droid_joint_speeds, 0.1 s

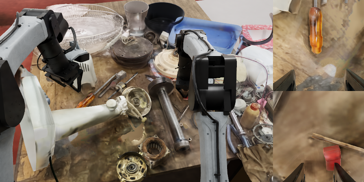R joints -2 146 128 -73 7 104, 487 -269 20, -2 -12 -99, -96 28 -2, 35. L joints -9 127 120 -82 9 25, 428 140 134, 1 -16 -99, -56 -82 13, 60. Camera -99 -53 681, 67 -3 -74, -4 -100 0

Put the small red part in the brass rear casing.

[0.00, 0.00, 0.00, 0.00, 0.00, 0.00, 0.63, 0.00, 0.00, 0.01, -0.01, 0.00, 0.00, 0.39]
